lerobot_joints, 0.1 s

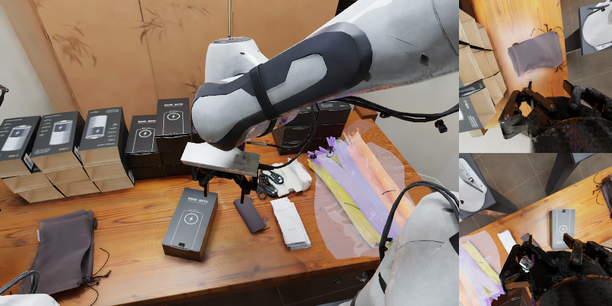R joints 45 -17 -9 -151 9 128 51, 284 -55 176, -19 8 -98, 38 93 0, 81. L joints 4 -30 28 -161 9 129 -60, 292 454 171, -3 -14 -99, -99 17 0, 81. Camera -117 6 720, 70 -12 -70, -17 -99 0
{"right_j1.pos": 45.1, "right_j2.pos": -17.0, "right_j3.pos": -9.2, "right_j4.pos": -151.3, "right_j5.pos": 8.5, "right_j6.pos": 127.9, "right_j7.pos": 50.9, "right_grip.pos": 92, "left_j1.pos": 4.3, "left_j2.pos": -30.0, "left_j3.pos": 28.1, "left_j4.pos": -161.0, "left_j5.pos": 9.1, "left_j6.pos": 128.9, "left_j7.pos": -59.7, "left_grip.pos": 92}

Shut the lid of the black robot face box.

{"done": true}
